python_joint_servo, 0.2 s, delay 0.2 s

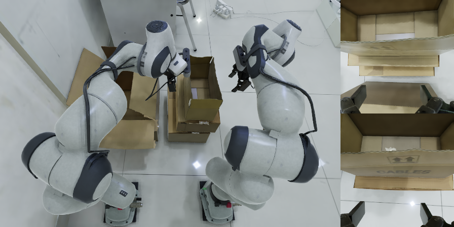R joints -38 -12 19 -116 23 95 -114, 459 -311 396, -3 37 -93, 100 -1 -3, 88. L joints -26 -15 -3 -118 -8 113 65, 450 -24 418, 9 -19 -98, -100 1 -9, 88. Camera -116 20 1165, 47 -3 -88, -2 -100 2
right.servo_j([-0.671, -0.218, 0.324, -2.029, 0.400, 1.653, -1.985])
right.gripper.move(0.088)
left.servo_j([-0.449, -0.259, -0.052, -2.068, -0.139, 1.977, 1.129])
left.gripper.move(0.088)

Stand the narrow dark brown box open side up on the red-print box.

right.servo_j([-0.671, -0.232, 0.322, -2.042, 0.407, 1.658, -2.006])
left.servo_j([-0.450, -0.270, -0.048, -2.078, -0.143, 1.988, 1.131])
